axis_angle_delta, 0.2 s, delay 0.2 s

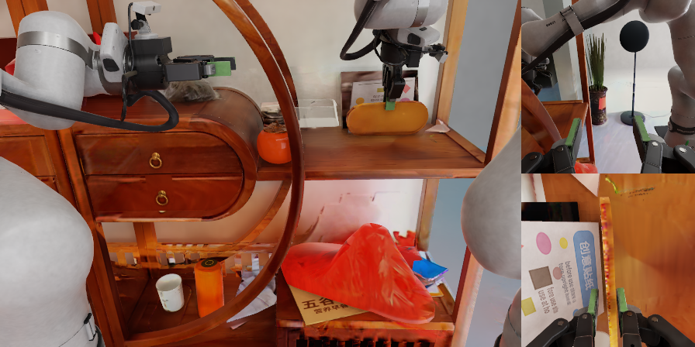R 689 -265 97, 22 0 -98, -98 0 -22, 20. L 354 102 252, 0 -100 0, -100 0 0, 56. Camera -325 -5 343, 91 8 -40, 7 -100 -5

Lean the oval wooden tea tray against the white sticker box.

right position: 2.0 -0.2 -0.5; rotation: 0.06 -1.00 0.00 2.7; gripper: 2.5
left position: 0.0 0.0 0.0; gripper: 5.6
